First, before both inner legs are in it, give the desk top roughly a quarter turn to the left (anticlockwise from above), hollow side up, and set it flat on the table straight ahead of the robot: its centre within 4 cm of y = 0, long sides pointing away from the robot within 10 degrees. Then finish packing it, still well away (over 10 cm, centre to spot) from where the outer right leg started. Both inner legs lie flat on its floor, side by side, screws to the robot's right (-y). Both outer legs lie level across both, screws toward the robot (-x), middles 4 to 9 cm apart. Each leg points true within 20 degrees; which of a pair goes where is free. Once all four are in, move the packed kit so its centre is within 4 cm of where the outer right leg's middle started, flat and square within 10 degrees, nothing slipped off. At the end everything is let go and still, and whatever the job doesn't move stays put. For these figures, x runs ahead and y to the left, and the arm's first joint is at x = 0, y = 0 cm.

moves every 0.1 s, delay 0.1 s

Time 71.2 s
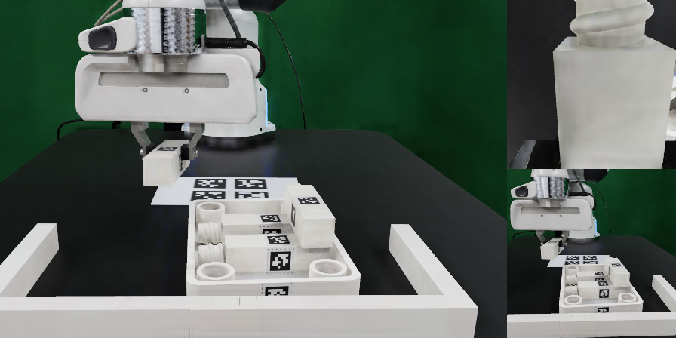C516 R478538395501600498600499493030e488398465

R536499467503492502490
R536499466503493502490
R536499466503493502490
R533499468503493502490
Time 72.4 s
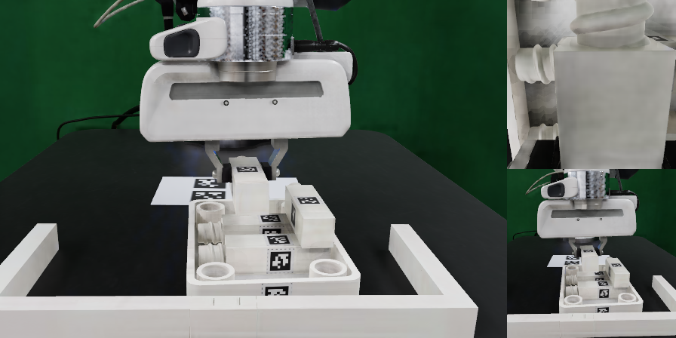C516 R499538375502600499599499510030e494404456

R501510499502501502490
R501512499
R501512498
R501511497
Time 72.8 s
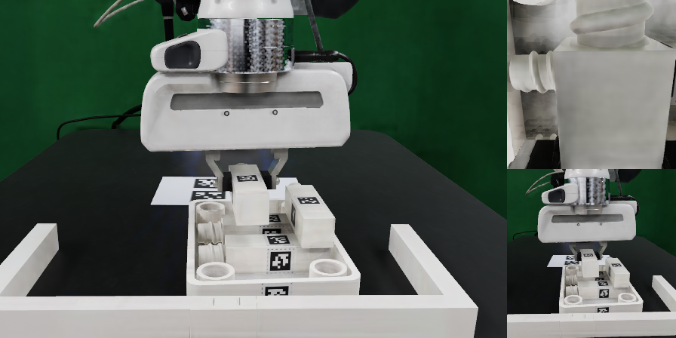C516 R499541376501600500599499511030e494406455

R501510497
R501510497
R501510497
R501507497
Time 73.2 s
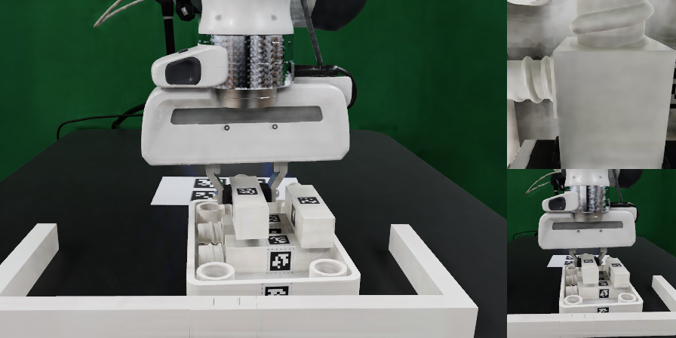C516 R499544376501600501599499511030e495407452

R501504497
R501501497
R501499498
R501499498
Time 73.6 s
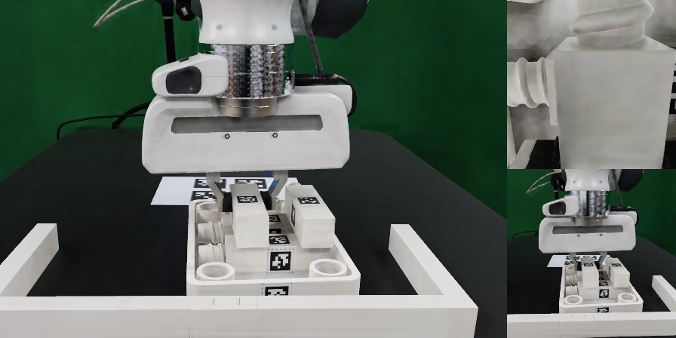C516 R499545375501600501599499510030e495409451

hold
hold
hold
hold
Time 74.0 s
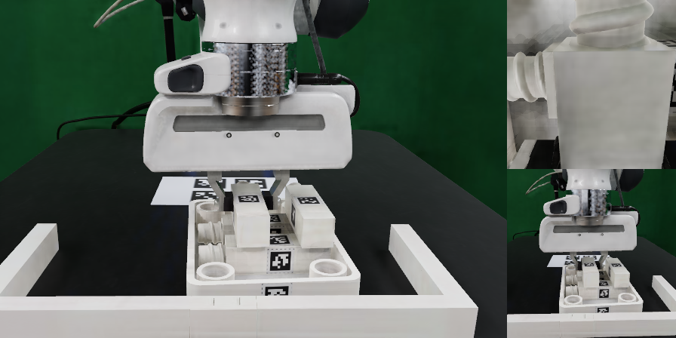C516 R499545375500600500600500509030e495409451

hold
hold
hold
R498500501500500501514
R498500501500500501511
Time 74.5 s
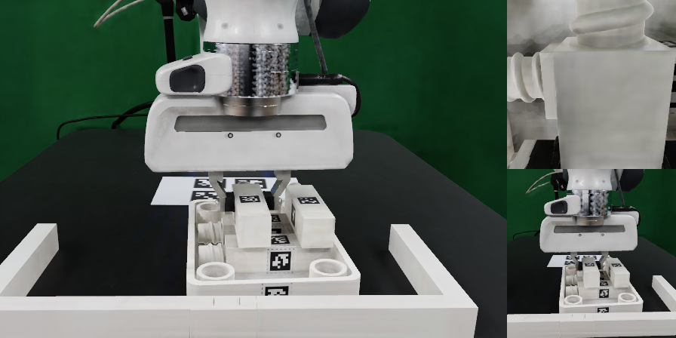C516 R499545375500600500600500510030e495409451

R499500501500500501506
hold
hold
hold
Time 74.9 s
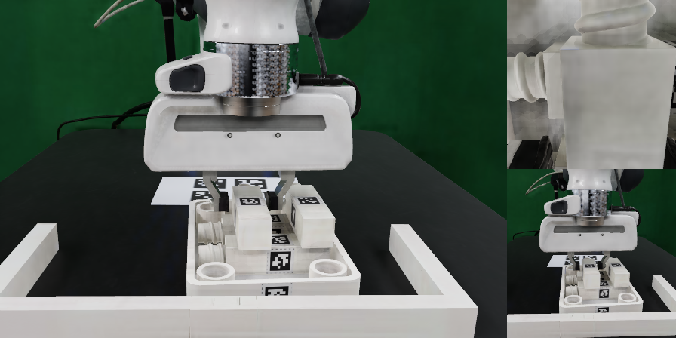C516 R499545375499600500600501510040e495409451

R499482504
R498463507
R497461507
R497462509
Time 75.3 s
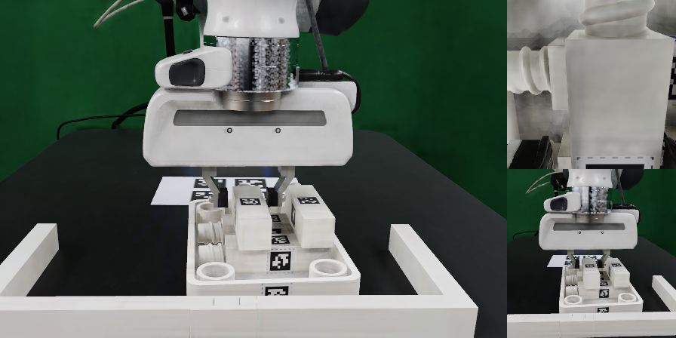C516 R499543374499600500600501510040e495407452

R496472511
R495482512
R492489510
R489493508
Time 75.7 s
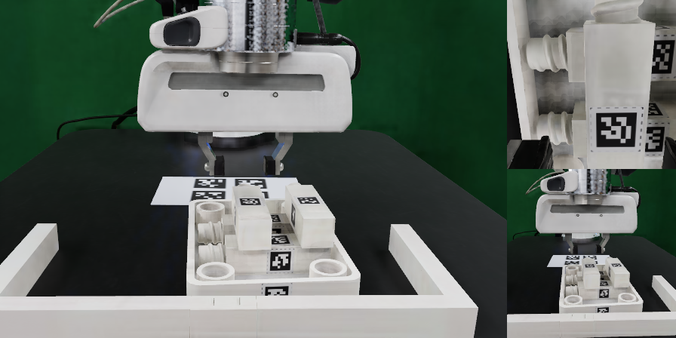C516 R498535374499600499600501509040e495404457

R483495504501499499482
R478496501501498499482
R477497499501498499491
R478498498
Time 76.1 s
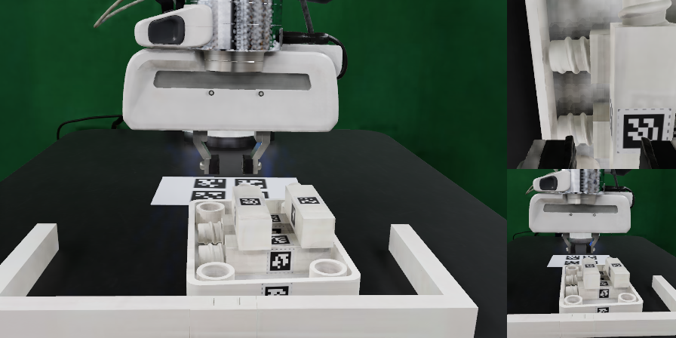C516 R494535374498600499600502508023e494403457

R482498497
R487499496
R489499496
R490500496502498498500
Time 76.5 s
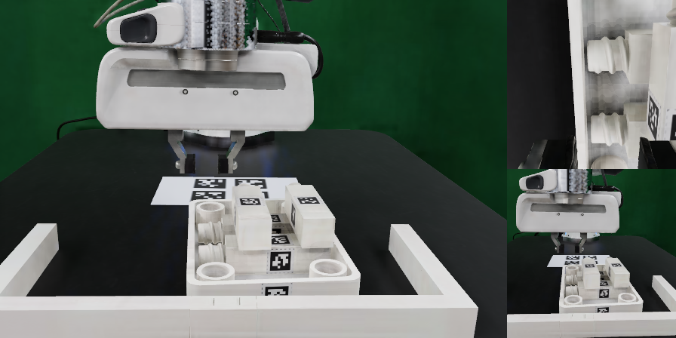C516 R489535373498600499600502508022e492403457

R490501495502498498500
R489502495502498498500
R492502496
R495501497
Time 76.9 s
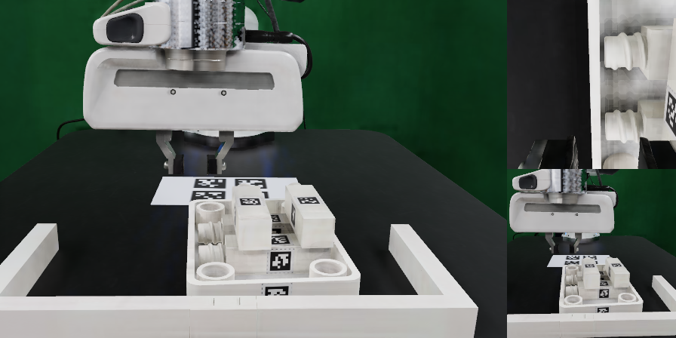C516 R486535373498600499600502509022e491404456

R498501498
hold
hold
hold
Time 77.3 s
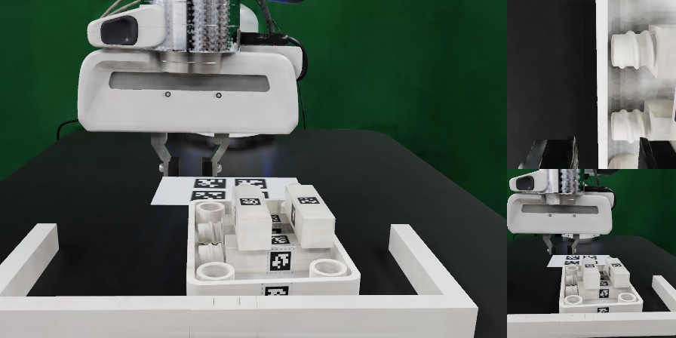C516 R485536372498600499600502509022e490404456

hold
hold
R502500499
R503500500
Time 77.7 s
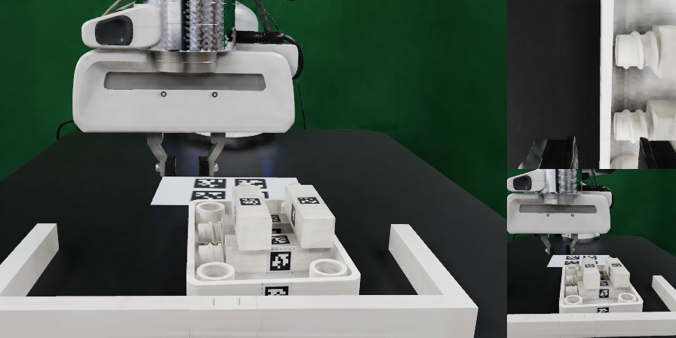C516 R484535372499600501599501510022e490404456

R502500500
hold
hold
hold
